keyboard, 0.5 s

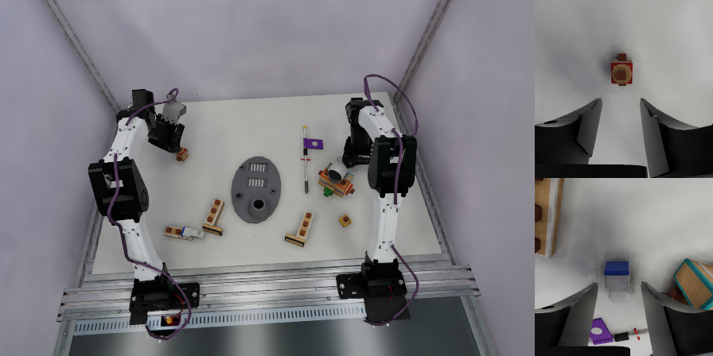R 291 942 627, 24 97 -9, -31 -1 -95, 58. L -339 875 642, 23 87 44, 87 1 -49, 49. Camera 974, -1 86 51, 100 1 0

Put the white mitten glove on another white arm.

R> d3 f11 s3 k1 x1
